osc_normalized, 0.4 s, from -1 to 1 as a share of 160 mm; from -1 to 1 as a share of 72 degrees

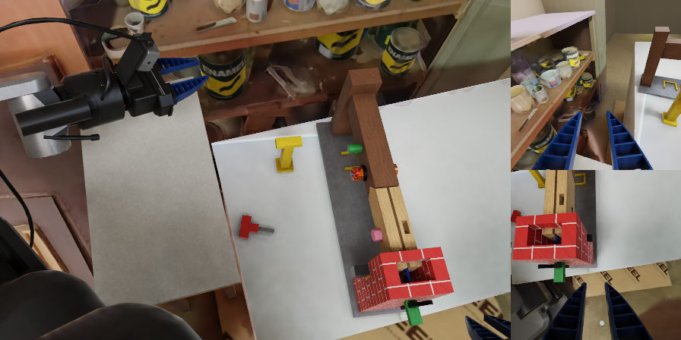R 387 -216 182, 24 45 -86, 76 -64 -12, 23. L 419 383 149, 92 -25 -29, -28 -96 -5, 33. Camera 152 -21 775, 29 28 -91, 69 -72 0

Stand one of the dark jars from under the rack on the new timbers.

[0.000, 0.000, 0.000, 0.000, 0.000, 0.000, 0.53, -0.011, 0.590, 0.269, -0.004, -0.041, 0.177, -0.73]
